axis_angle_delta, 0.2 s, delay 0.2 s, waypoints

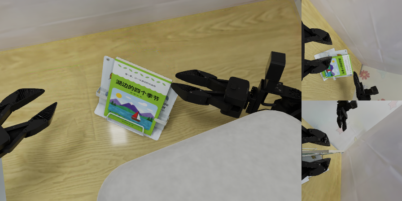R 337 -47 182, 43 89 -14, 70 -42 -57, 37. L 315 249 238, 56 -67 -49, -76 -64 1, 37. Camera 147 41 885, 21 -3 -98, -12 -99 0

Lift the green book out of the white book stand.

right position: 0.8 2.1 -0.2; rotation: 0.60 -0.53 0.60 0.3; gripper: 3.6
left position: 0.0 0.0 0.0; rotation: 0.45 0.18 0.87 0.6; gripper: 3.6
